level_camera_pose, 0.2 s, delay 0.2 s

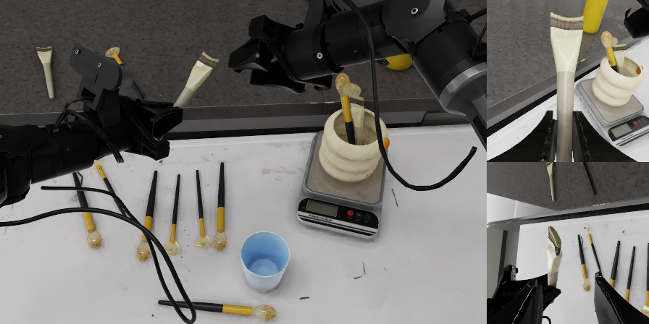R 6 402 442, -75 56 35, 63 76 16, 38. L -100 459 413, 66 40 63, 73 -15 -67, 11. Camera 717, 0 81 59, 100 0 0
R501601360425556535563576516038 L475615353566540563573485433011

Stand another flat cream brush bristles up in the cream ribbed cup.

R497602357422556527560579512038 L478615349571534561569478431000
